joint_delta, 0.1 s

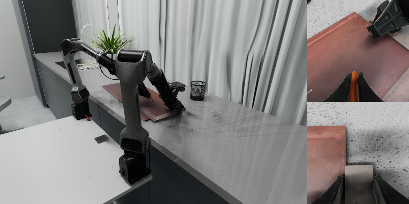R joints 31 85 -50 -31 37 57, 319 -167 20, 54 -5 -84, -8 -100 1, 32. L joints -52 81 -47 8 8 -12, 259 -10 68, 55 -61 -58, -75 -67 -1, 6. Camera -288 -780 430, 55 73 -39, 80 -60 0

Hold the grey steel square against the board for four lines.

R500500500500500500468 L607495581477343543494
